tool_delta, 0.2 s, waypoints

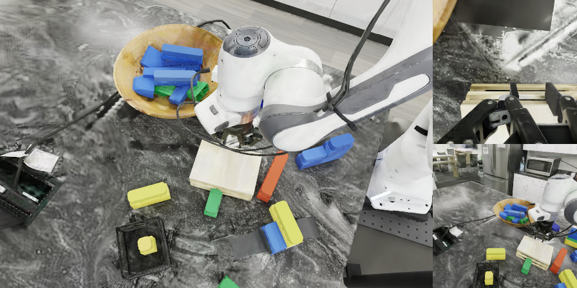R 46 645 328, -1 100 0, 96 1 -27, 37. Camera 697, 1 89 45, 100 -1 0

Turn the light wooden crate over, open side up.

R488493501499501502499
